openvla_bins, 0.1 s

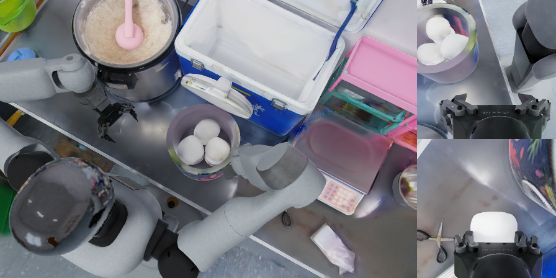R 184 123 1344, 23 18 96, -30 -92 25, 72. L -277 -23 1207, 31 52 80, -68 71 -19, 101. Camera 1397, 0 -26 -97

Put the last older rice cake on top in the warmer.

128 127 128 128 128 128 165 128 128 128 128 128 128 255
